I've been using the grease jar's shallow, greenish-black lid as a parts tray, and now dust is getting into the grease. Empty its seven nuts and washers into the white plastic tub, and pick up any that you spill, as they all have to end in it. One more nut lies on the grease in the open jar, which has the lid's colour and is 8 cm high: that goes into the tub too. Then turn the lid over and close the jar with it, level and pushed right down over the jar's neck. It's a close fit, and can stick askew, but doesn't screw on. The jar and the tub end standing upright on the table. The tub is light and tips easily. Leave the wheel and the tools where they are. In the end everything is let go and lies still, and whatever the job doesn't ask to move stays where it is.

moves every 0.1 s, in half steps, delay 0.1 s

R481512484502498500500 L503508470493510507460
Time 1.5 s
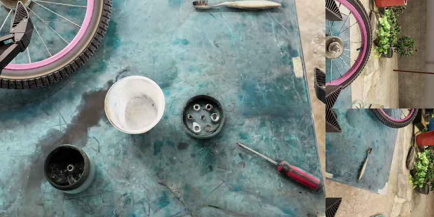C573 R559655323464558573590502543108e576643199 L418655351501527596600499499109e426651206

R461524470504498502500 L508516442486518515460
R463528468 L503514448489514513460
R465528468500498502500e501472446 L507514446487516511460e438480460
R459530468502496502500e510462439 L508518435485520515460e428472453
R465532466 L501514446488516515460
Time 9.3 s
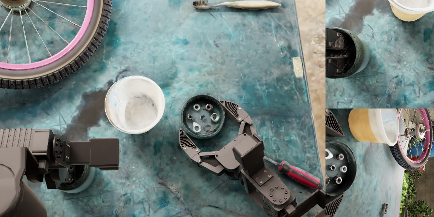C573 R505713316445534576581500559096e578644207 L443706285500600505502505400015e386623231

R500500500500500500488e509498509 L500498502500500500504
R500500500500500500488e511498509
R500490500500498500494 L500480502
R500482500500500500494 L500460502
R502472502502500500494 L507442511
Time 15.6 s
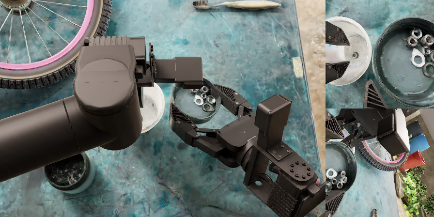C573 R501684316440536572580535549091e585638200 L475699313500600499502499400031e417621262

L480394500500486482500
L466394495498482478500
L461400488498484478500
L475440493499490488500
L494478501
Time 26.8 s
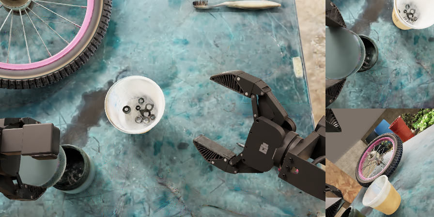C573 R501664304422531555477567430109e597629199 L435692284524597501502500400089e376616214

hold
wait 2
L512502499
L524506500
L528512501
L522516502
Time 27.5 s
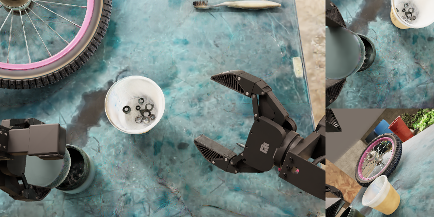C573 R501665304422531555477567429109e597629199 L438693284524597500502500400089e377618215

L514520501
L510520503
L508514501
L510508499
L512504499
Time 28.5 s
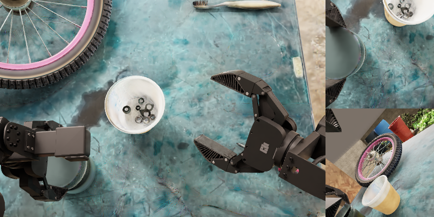C573 R501665304422531555477567429109e597629199 L443699284519598500502500400089e382623220

L510506499500502518500
L508508501500502520500
L504512500500500518500
L504512500500500516500
L502512500499502510500
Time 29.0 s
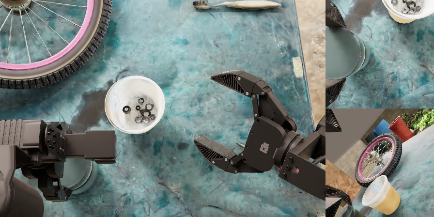C573 R501665304422531555477567429109e597629199 L444701284503600501502500400089e387626228

L504512500
L500512500
L502512500
L502508500e497496506
L500504500e497494506
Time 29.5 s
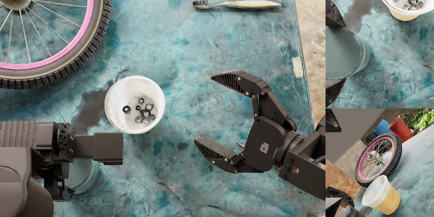C573 R501665304422531555477567429109e597629199 L444703284500600500501500400090e389627230

L500504498
L500504498
L498502498
L498502498
L500504498
L500504498
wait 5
L498500498500498500520
L498498498500498500520
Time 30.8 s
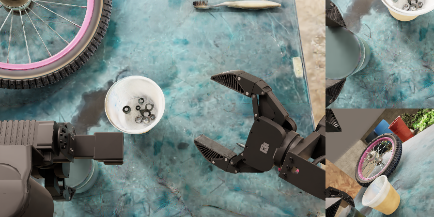C573 R501665304422531555477567429109e597629199 L444703285500600500501500400091e389626231

L500478498500500500516
L500460498500500500507
L495438506
L491424505
L481412508e466444519
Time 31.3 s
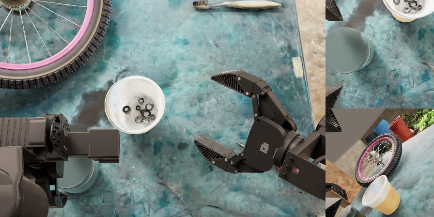C573 R501665304422531555477567429109e597629199 L443695283500600499502499400109e386622232

L471408507e458432514
L479440508
L495478506
hold
hold
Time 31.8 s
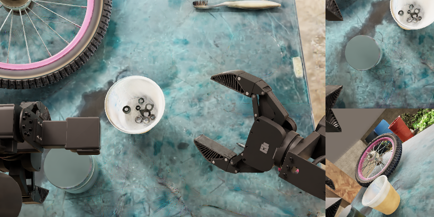C573 R501665304422531555477567429109e597629199 L439682284500600500502500400109e381613235

hold
hold
hold
hold
hold
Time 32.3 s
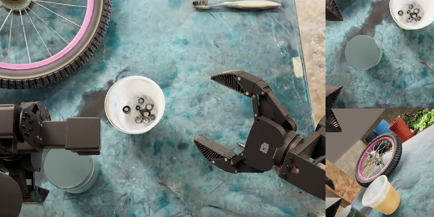C573 R501665304422531555477567429109e597629199 L439681284500600500502500400109e381613235

hold
hold
hold
hold
hold
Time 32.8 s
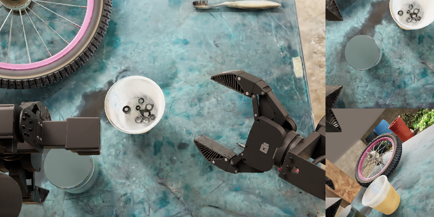C573 R501665304422531555477567429109e597629199 L439681284500600500502500400109e381613235

hold
hold
hold
hold
hold
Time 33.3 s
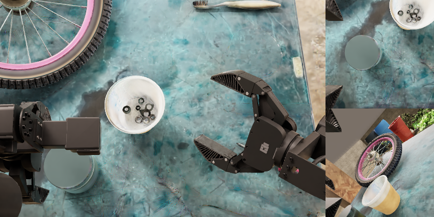C573 R501665304422531555477567429109e597629199 L439681284500600500502500400109e381613235

done
